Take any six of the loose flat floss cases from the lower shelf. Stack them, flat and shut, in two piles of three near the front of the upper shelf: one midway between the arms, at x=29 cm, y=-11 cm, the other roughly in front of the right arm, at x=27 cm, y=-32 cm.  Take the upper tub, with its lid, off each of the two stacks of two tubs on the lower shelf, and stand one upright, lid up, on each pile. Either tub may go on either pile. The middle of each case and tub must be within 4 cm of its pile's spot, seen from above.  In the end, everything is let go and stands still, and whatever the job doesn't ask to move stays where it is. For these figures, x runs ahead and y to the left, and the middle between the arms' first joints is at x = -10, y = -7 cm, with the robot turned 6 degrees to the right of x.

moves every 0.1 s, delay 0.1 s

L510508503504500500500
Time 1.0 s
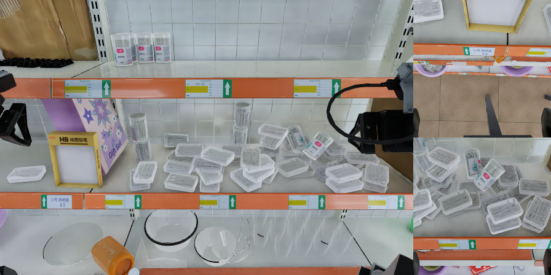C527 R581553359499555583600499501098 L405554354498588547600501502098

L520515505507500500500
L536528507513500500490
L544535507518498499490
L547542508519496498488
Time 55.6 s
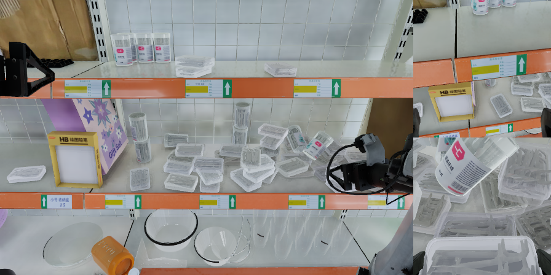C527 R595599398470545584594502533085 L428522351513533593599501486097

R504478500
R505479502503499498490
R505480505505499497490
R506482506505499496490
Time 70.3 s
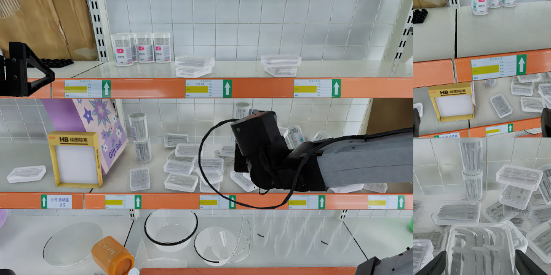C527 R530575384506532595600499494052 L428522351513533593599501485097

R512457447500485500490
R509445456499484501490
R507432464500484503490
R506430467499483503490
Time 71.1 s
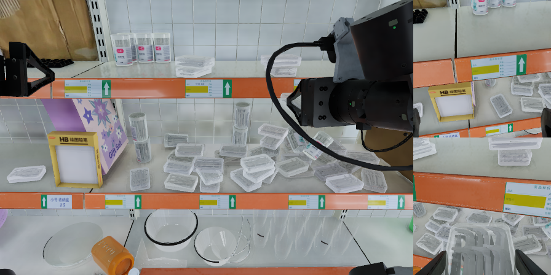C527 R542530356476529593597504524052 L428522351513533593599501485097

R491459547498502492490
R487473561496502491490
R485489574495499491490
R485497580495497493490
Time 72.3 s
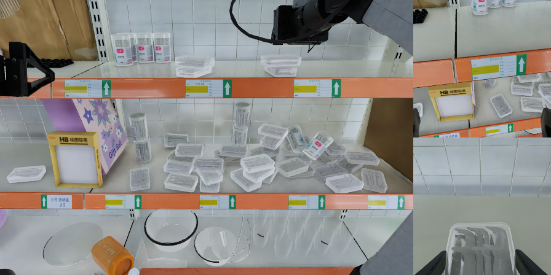C527 R544513408492532594600501508052 L428522351513533593599501485097

R498526505497496497490
R499521503497497498490
R499516503498497498534
R499514504498497498534
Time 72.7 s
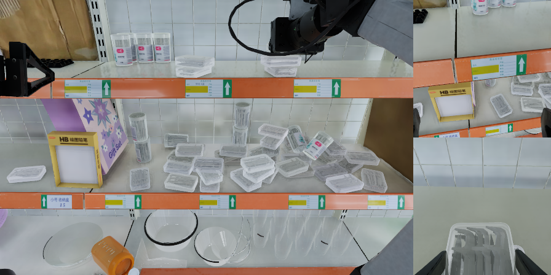C527 R544518409491533594600501509059 L428522351513533593599501485097

R499510504497497498519
R499507505497497498500
R499501504498497498500
R498493504500497498500
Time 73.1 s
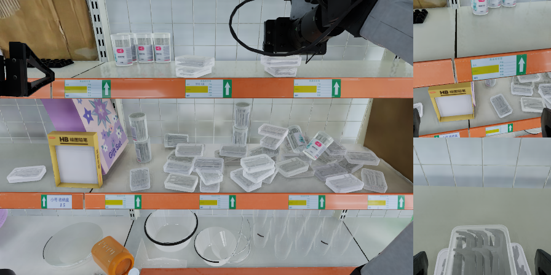C527 R544517408491533594600501509085 L428522351513533593599501485097

R498490504501497498500
R497489505502497498500
R496498508500497498500
R496507509498497497500
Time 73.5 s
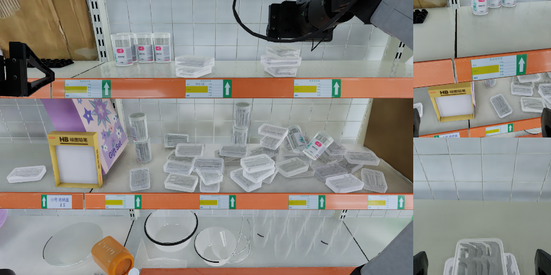C527 R545509406490527596600502510085 L428522351513533593599501485097

R495514511496497496500
R495515511496497496500
R495514511496497497500
R495513510496497497500
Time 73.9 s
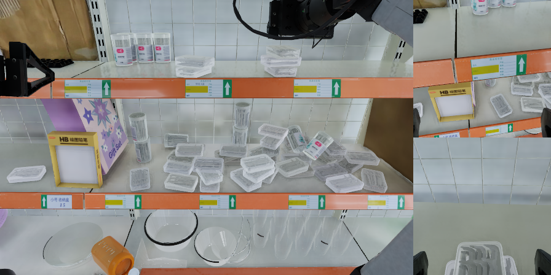C527 R545508406490527596599501510085 L428522351513533593599501485097

R496511508497498498500
R498507505
R500502502
hold
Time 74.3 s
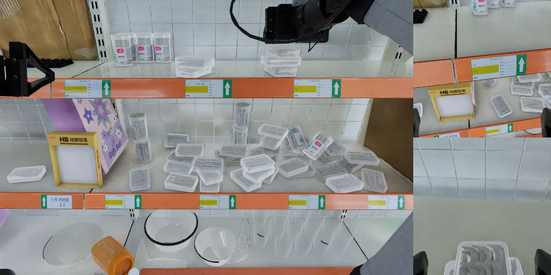C527 R543511408489530595599500512085 L428522351513533593599501485097

hold
hold
hold
hold
hold
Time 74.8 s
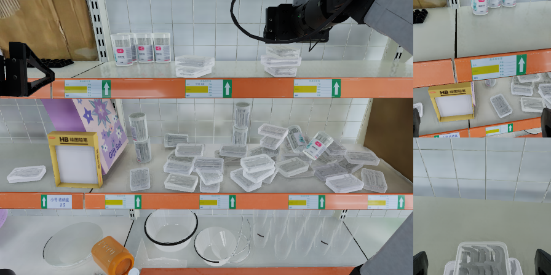C527 R543511408489530595599500512085 L428522351513533593599501485097

R500502500
R500502500
R500503500
R502500486
R504497472
R504495447502502500500
R505492428506505501500
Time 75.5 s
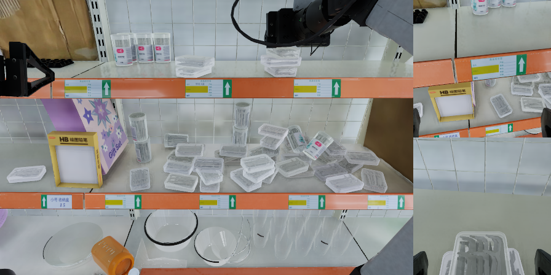C527 R544513405489532594599499512085 L428522351513533593599501485097

R504504419509508502506
R508517423510512503506
R510536436509514502506
R513548447508515502500
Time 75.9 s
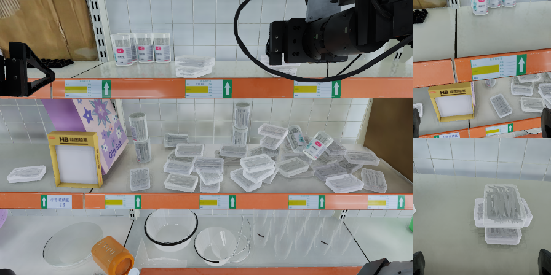C527 R539517378485523596599498516091 L428522351513533593599501485097

R514560463508517501505
R514564476508518502500
R513570492506521501500
R511571502505522501500
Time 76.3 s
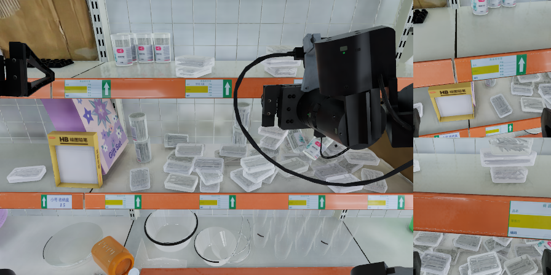C527 R538538365492516598600498509096 L428522351513533593599501485097

R509569515504525501500
R507569523503526500500
R506564538501528499500
R509559547500528498500
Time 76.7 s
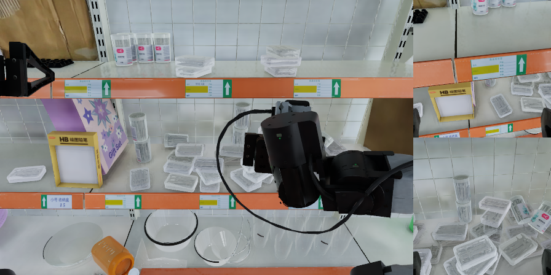C527 R537562372514512598599500486096 L428522351513533593599501485097

R510541558500526499500
R510529564499523499500
R508508571500519501500
R503493575502516503500
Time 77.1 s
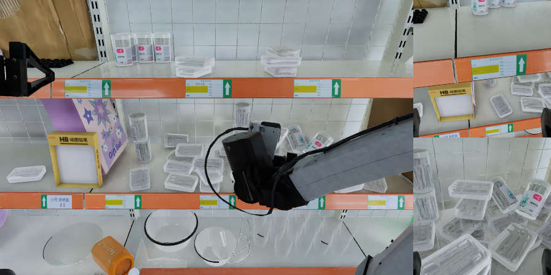C527 R540580392543514589590495458096 L428522351513533593599501485097

R506490569502510503500
R509493560501506501500
R513498548
R513501541
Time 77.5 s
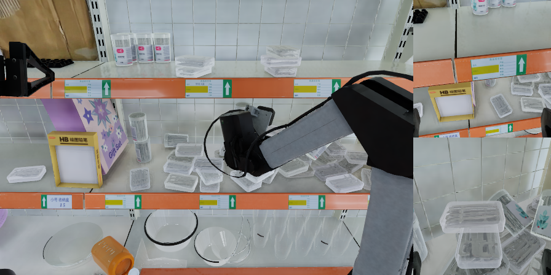C527 R545579414555514582583499445096 L428522351513533593599501485097

R507500526
R499498514499497499500
R494494507
R494493506
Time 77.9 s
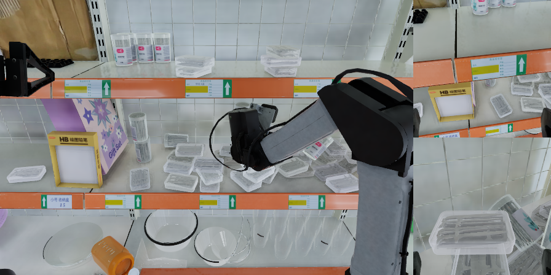C527 R548581421555515582583497445096 L428522351513533593599501485097

R495493505
R495493505
R496494504
R498498502
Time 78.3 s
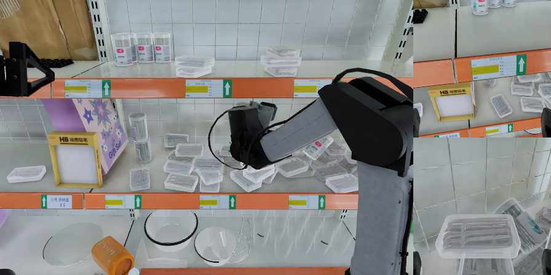C527 R548580422554514583584498446096 L428522351513533593599501485097

hold
hold
hold
hold
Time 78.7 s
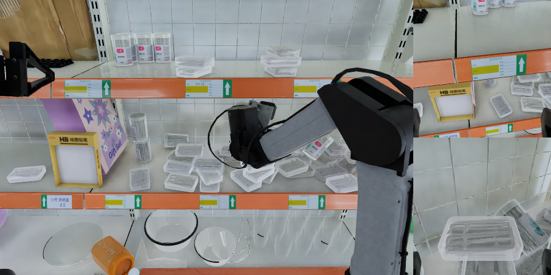C527 R547580423554514583584498446096 L428522351513533593599501485097

hold
R505500510500501500500
R511501520500502500500
R516503525
R518504524500502500500
R514505519
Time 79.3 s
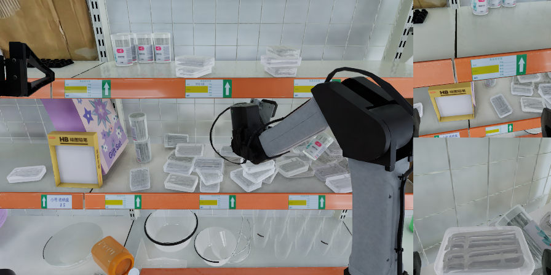C527 R550580428556514582583498444096 L428522351513533593599501485097

R511505515
R507504508
R505502504
R503500502
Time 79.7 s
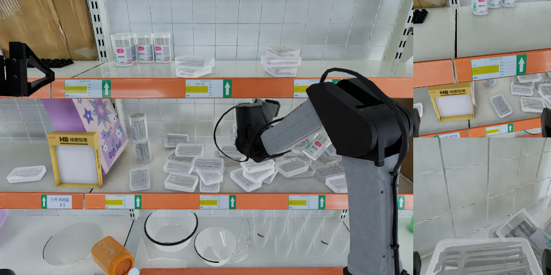C527 R553582433556514582583498444096 L428522351513533593599501485097

R503500502
R503500501
R504500501
R503500501
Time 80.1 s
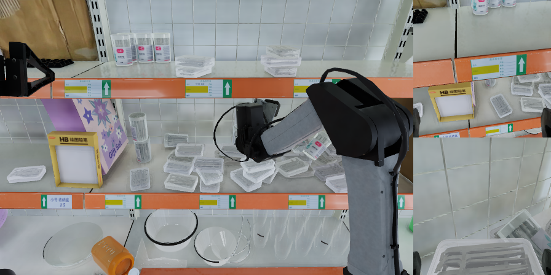C527 R553582433556514582583498444096 L428522351513533593599501485097

R502500500
hold
hold
hold
R500500500500500500477
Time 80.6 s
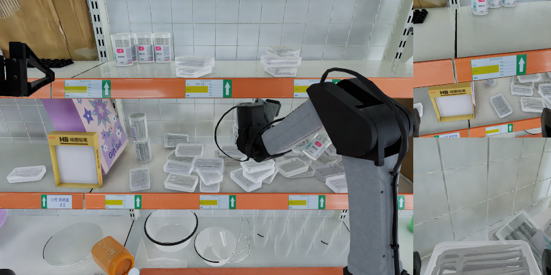C527 R554582433556514582583498444096 L428522351513533593599501485097

R500500500500500500477
R500500500500500500489
R500500500500500500490
R500500500500501500490
R500500500500500500490
R500497499
R499494498
R499491497
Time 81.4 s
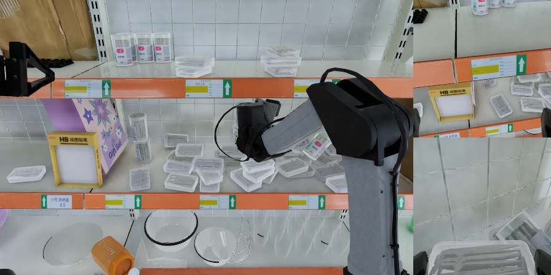C527 R554582433556514582583498444084 L428522351513533593599501485097

R498487496
R498487496
R499487496
R499487496
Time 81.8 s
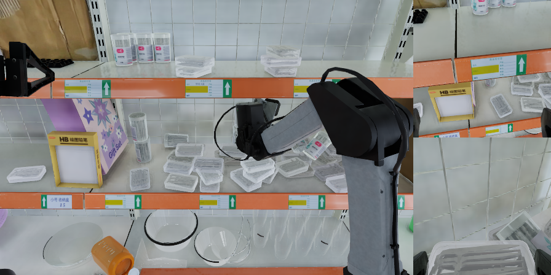C527 R554582433556515582583497444084 L428522351513533593599501485097

R499488495
R499487495
R499488495
R499488496
R500491497
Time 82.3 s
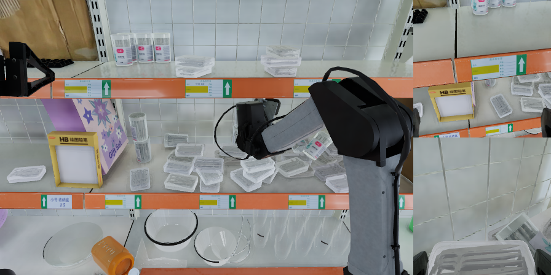C527 R554581433556515582583497444084 L428522351513533593599501485097

R501495498
hold
hold
hold
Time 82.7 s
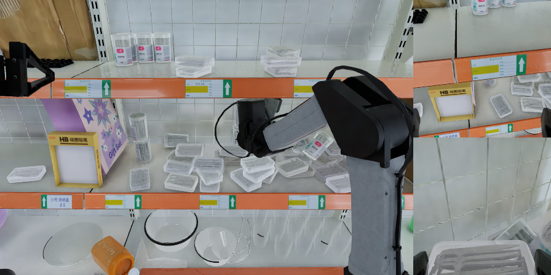C527 R554579433556514582583498444084 L428522351514533593599501485097

R493499487501500499490
R486497475502499498490
R476494454504496497490
R472493440504493495490
R471498432502491494490
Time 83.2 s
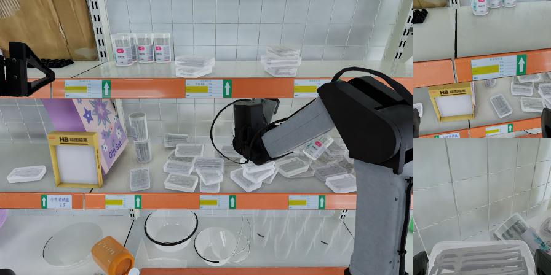C527 R548575423553509584585502447084 L428522351514533593599501485097

R471502430501490493490
R471507430498489494490
R471510431496488494490
R472501432497487497490
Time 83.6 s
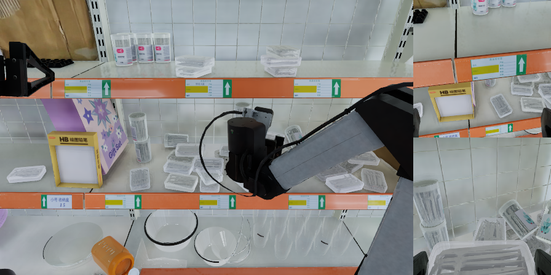C527 R536573400539505592592501461084 L428522351514533593599501485097

R473493433498487499490
R475477439500487501490
R477466444502488503490
R478453453503489504490
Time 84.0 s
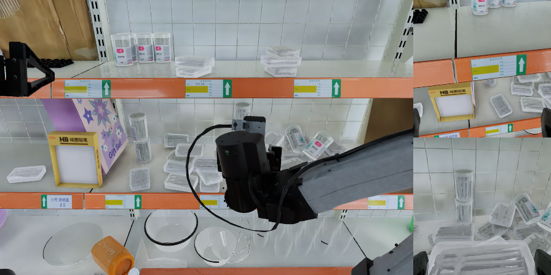C527 R525568377521507598598493480084 L428522351514533593599501485097

R476441459504489506490
R477433467503489507490
R477432471502489504490
R475430481501489504490
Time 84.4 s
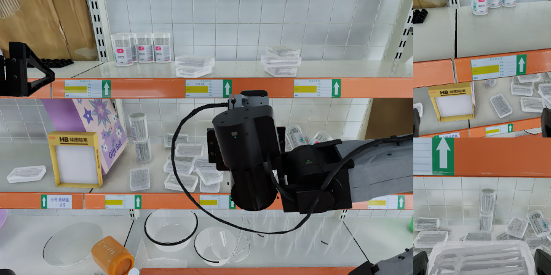C527 R517548363505504600600495495084 L428522351514533593599501485097

R473430487500489502490
R470435504499488499490
R462442517498485497490
R457456538497482495490
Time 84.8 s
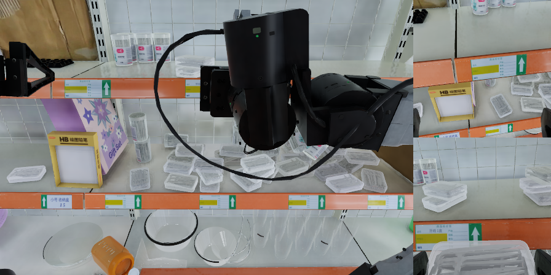C527 R512522360495503600600502504084 L428522351514533593599501485097

R455466554496480494490
R453480564496478494490
R449489568495475495490
R448501571495473494490
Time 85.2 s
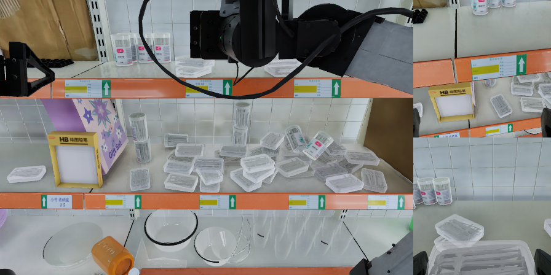C527 R506508378486507599599502514084 L428522351514533593599501485097

R447508572495472495490
R452518559495474495490
R456525546496478496490
R466526525497483497490
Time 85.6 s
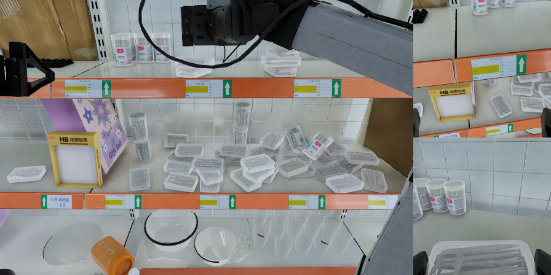C527 R497509401470512595595500530084 L428522351514533593599501485097

R476521513499488498490
R484521506499492498490
R488528506498495497490
R492526505498496497490
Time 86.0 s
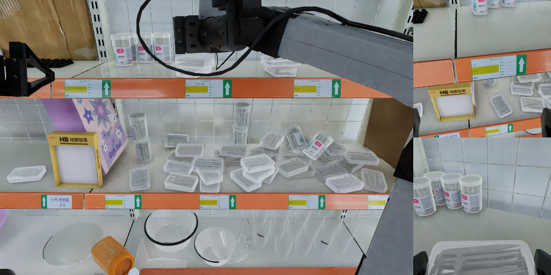C527 R492513405461513591592500539084 L428522351514533593599501485097

R495519504499497498490
R497512503500497498515
R498509502500497498515
R497505503499497498511
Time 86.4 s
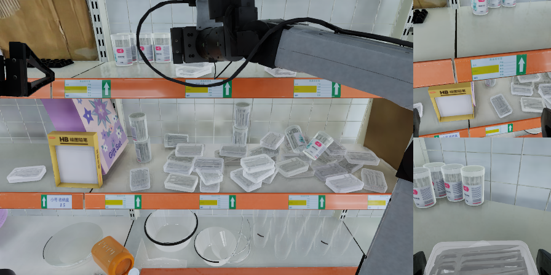C527 R491517405460514591592500540092 L428522351514533593599501485097

R497502504499498498500
R497496503500498499500
R497487503502498500500
R497482502503498501500
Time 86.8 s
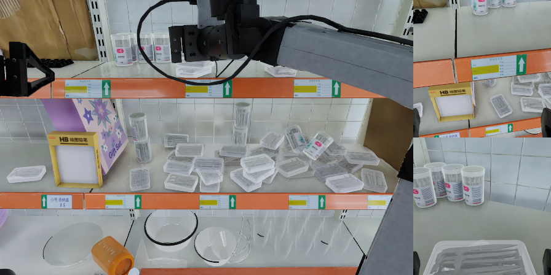C527 R491515404460514591592500540097 L428522351514533593599501485097

R497480501504498501500
R495490503503498499500
R494499504501498498500
R492505504500498497500
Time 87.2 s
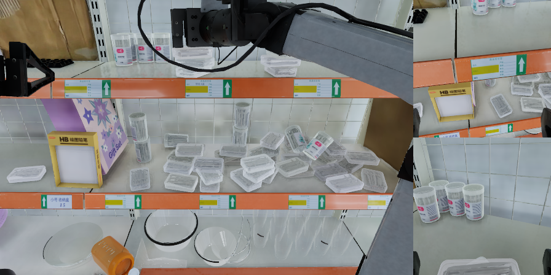C527 R492508403460508591591501540097 L428522351514533593599501485097

R492506505500498498500
R492506505500498498500
R492506505499498498500
R493506505
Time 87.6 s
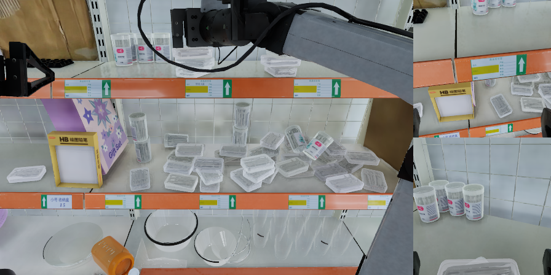C527 R492508403460508591591500540097 L428522351514533593599501485097

R494506504
R495507504
R497505502
R499502501
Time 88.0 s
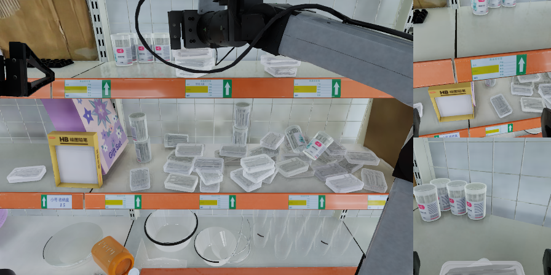C527 R491509404459509591591499541097 L428522351514533593599501485097

hold
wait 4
R507497488
R513495475
R515495457502501501500
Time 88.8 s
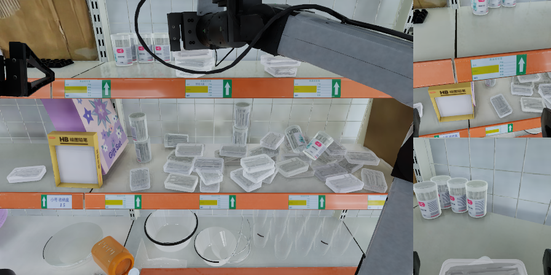C527 R491510404458511590591499542097 L428522351514533593599501485097

R516496443504502502500
R505507432506505503492
R496522431506509503492
R490543436504512500490
